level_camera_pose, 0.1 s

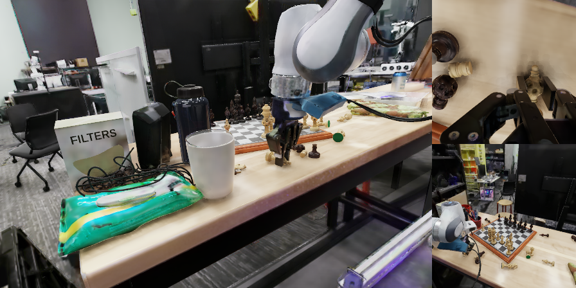R 150 252 576, -7 100 7, -71 0 -71, 24. Camera 266, -3 32 95, 100 8 0
R538563394493600507429500429024

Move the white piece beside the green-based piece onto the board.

R538562394493600507429500429000
